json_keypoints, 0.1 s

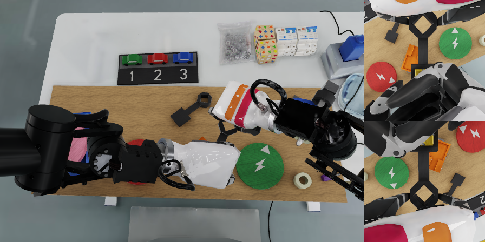R 402 -36 254, 1 5 -100, 37 93 5, 44, tips -26 113 190, -27 174 197, -32 130 140, -50 131 138, -69 135 136. L 307 -2 269, 33 -7 -94, -37 -93 -6, 63, tips 26 108 192, 27 185 198, 33 132 139, 50 134 137, 68 137 135. Camera 174 23 875, 34 7 -94, 9 -100 -4
{"right": {"points": [400.6, -41.6, 373.8, 389.8, -65.2, 252.4, 413.6, -6.3, 255.5], "thumb": [-25.5, 112.7, 190.2], "index": [-27.1, 174.2, 197.1], "middle": [-32.4, 129.6, 139.7], "ring": [-50.1, 130.8, 137.6], "little": [-69.2, 135.3, 135.8]}, "left": {"points": [267.6, 6.2, 382.2, 291.5, -40.8, 266.7, 321.9, 36.2, 271.4], "thumb": [25.8, 107.9, 192.3], "index": [27.3, 185.2, 197.6], "middle": [32.9, 132.3, 138.7], "ring": [49.8, 134.0, 136.8], "little": [68.4, 136.9, 134.8]}}

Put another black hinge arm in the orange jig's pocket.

{"right": {"points": [400.7, -41.6, 373.9, 398.0, -44.9, 253.5, 405.4, -26.4, 254.5], "thumb": [-25.5, 112.6, 190.3], "ring": [-50.1, 130.9, 137.5]}, "left": {"points": [268.8, 8.0, 381.7, 292.0, -41.3, 265.7, 324.5, 42.5, 271.6], "thumb": [25.8, 108.0, 192.3], "index": [27.3, 185.1, 197.6]}}
